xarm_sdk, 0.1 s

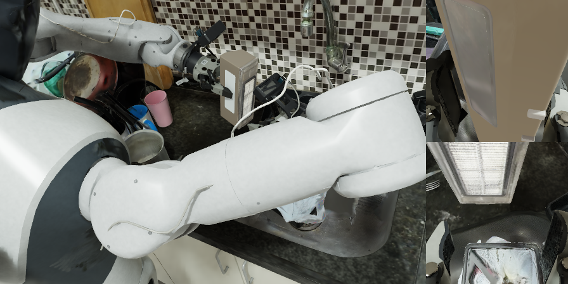R 418 -216 161, 34 89 -31, 93 -36 -1, 76. L 433 -158 243, -14 -95 -29, -99 14 2, 62. Camera -171 -520 731, 57 46 -68, 45 -87 -21
right.set_servo_cartesian([417.8, -215.6, 160.9, -177.6, -71.9, 66.3])
right.set_gripper_position(533)
left.set_servo_cartesian([432.7, -158.1, 243.3, 176.8, -72.9, -95.1])
left.set_gripper_position(438)

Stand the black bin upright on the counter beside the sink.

right.set_servo_cartesian([411.1, -235.1, 163.1, -171.2, -70.5, 55.7])
left.set_servo_cartesian([425.0, -140.6, 237.6, 167.5, -67.0, -80.4])
left.set_gripper_position(158)
